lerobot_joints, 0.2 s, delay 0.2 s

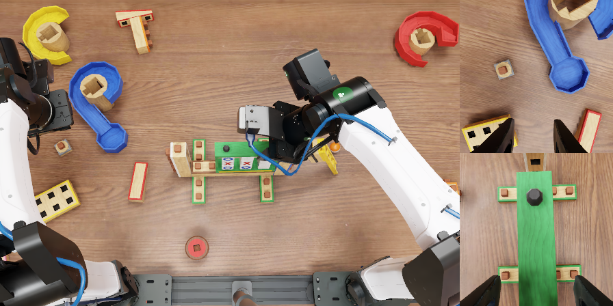R joints 26 92 79 -63 -26 -60, 272 -36 199, 0 49 -87, 100 -2 -1, 52. L joints 20 92 83 -65 2 7, 327 365 199, 26 5 -96, 23 -97 1, 28. Camera 26 42 910, 31 -2 -95, -1 -100 2
{"right_j1.pos": 25.8, "right_j2.pos": 92.2, "right_j3.pos": 78.6, "right_j4.pos": -63.3, "right_j5.pos": -26.4, "right_j6.pos": -59.8, "right_grip.pos": 55, "left_j1.pos": 20.4, "left_j2.pos": 91.8, "left_j3.pos": 82.5, "left_j4.pos": -65.1, "left_j5.pos": 2.4, "left_j6.pos": 6.7, "left_grip.pos": 30}

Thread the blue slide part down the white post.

{"right_j1.pos": 21.0, "right_j2.pos": 87.4, "right_j3.pos": 80.6, "right_j4.pos": -67.8, "right_j5.pos": -24.1, "right_j6.pos": -54.7, "right_grip.pos": 56, "left_j1.pos": 21.2, "left_j2.pos": 105.1, "left_j3.pos": 93.1, "left_j4.pos": -63.2, "left_j5.pos": 4.8, "left_j6.pos": 14.2, "left_grip.pos": 29}
